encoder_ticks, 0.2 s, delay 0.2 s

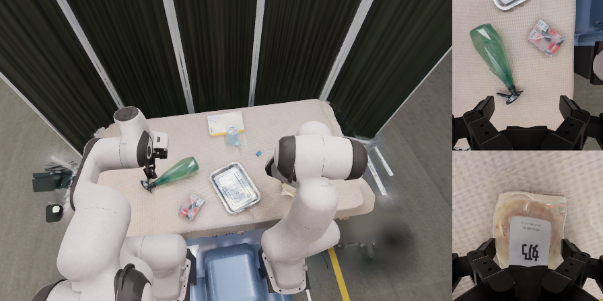R joints 9 10 -22 -164 24 172 -62, 324 -364 29, 0 -1 -100, -32 -95 1, 85. L joints 0 -40 0 -153 1 112 45, 330 250 322, 0 2 -100, -100 2 0, 85. Camera -154 -16 1194, 52 -2 -85, -9 -100 -3
2151,2156,1801,184,2316,4005,1338,85,2045,1591,2046,308,2057,3326,2561,85

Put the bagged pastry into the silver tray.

2141,2163,1814,188,2327,4008,1328,85,2045,1591,2046,308,2057,3326,2561,85
